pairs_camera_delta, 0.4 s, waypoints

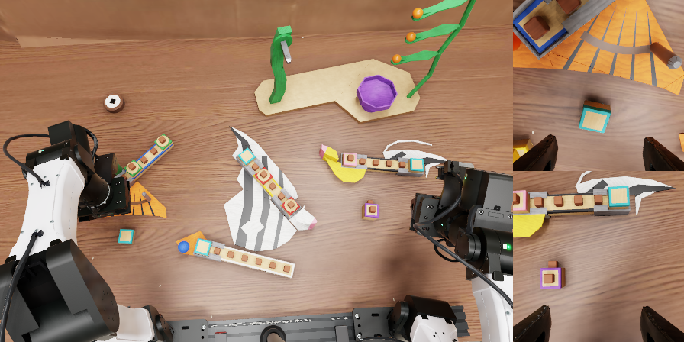R 333 69 732, 7 -15 99, 99 12 -5, 58. L -302 83 814, 1 39 92, 98 -18 6, 56. Camera 888, 0 -34 -94

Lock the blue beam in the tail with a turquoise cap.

R: position x=+0 y=+0 z=+0 grip=-1 | L: position x=+4 y=+35 z=+2 rotation rx=+0.9 ry=+4.7 rz=+12.4 grip=+1
